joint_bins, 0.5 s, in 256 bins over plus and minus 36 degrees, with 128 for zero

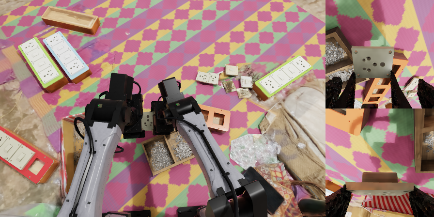R joints 16 99 78 -51 -21 107, 349 16 121, 17 42 -89, -98 0 -19, 72. L joints -10 93 85 -65 10 -100, 347 66 173, 25 -21 -94, 97 1 26, 93. Camera 145 -1 764, 36 -3 -93, -7 -100 0

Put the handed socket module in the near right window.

129 128 128 128 130 129 166 128 128 128 128 130 128 252
